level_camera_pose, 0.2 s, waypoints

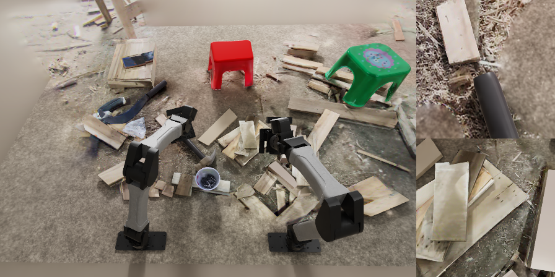R 252 844 496, 1 78 63, 100 1 -3, 74. L -150 933 613, -25 82 51, 93 6 36, 67. Camera 986, -2 83 55, 100 2 0
R563711374501578563600501497074 L462733403475582551593506536067

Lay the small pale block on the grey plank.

R567707369499576565600501500074 L459727410483582555597503526068
